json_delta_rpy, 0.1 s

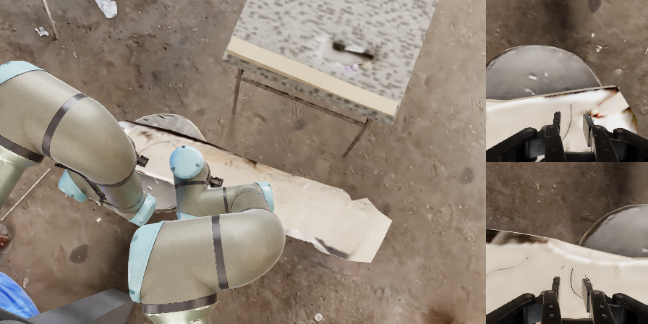R 481 133 438, -1 -4 -100, -7 100 -4, 29. L 468 343 442, -1 -1 -100, 8 100 -1, 30. Camera 362 -41 1922, 14 6 -99, 37 -93 0

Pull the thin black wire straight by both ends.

{"right": {"position": {"x": 0.9, "y": -0.2, "z": -1.5}, "rotation": {"roll": -0.2, "pitch": 0.0, "yaw": -0.2}}, "left": {"position": {"x": -0.5, "y": 0.3, "z": -1.4}}}
